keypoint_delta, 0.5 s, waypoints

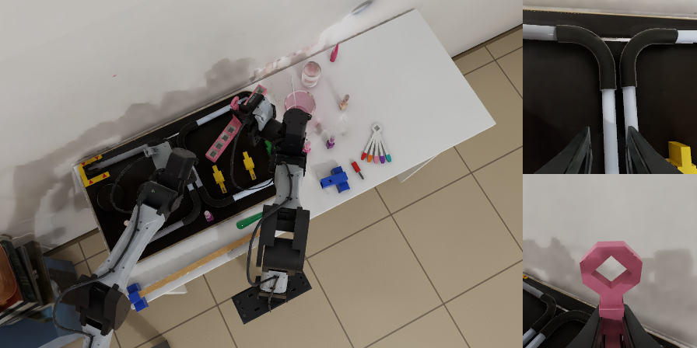R -62 1042 452, -82 12 56, 57 2 82, 14. L -233 1153 330, -13 81 57, 90 -14 41, 29. Camera 1249, 0 97 26, 100 0 0

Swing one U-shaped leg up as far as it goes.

R501496499506499509490497487 L508524509485505494494500495
